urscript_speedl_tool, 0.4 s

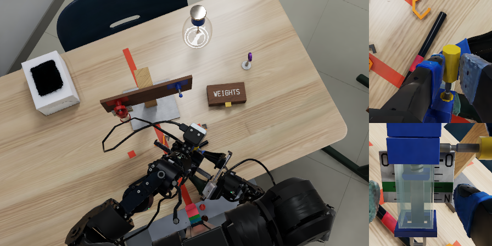R 20 1019 137, -85 3 53, 43 -54 72, 51. L 30 956 158, 36 83 42, 83 -9 -54, 11. Camera 1105, 0 97 23, 100 0 0

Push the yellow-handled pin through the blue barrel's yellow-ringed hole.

speedl(in_tool([0.000, 0.000, 0.000, 0.00, 0.00, 0.00]), a=5) # right
rq_move(153) # right
speedl(in_tool([-0.004, 0.000, 0.000, 0.00, 0.00, 0.00]), a=5) # left
rq_move(255) # left
